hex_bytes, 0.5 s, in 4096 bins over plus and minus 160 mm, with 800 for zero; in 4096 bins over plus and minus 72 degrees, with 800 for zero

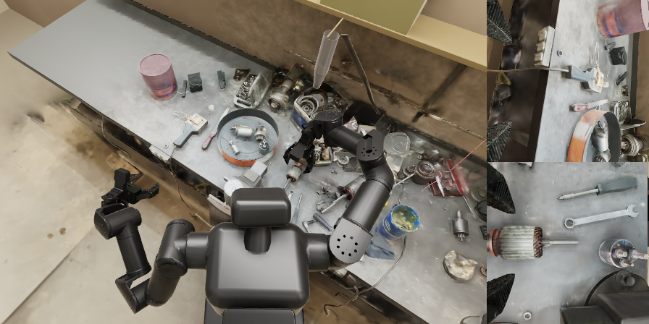R 217 1234 655, -15 97 -20, -82 -1 57, 80. L -424 1151 575, 30 58 76, 92 2 -38, 95. Camera 1293, -2 87 49, 100 2 0

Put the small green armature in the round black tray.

7BD7FE97D80080080030B800800800800800800000
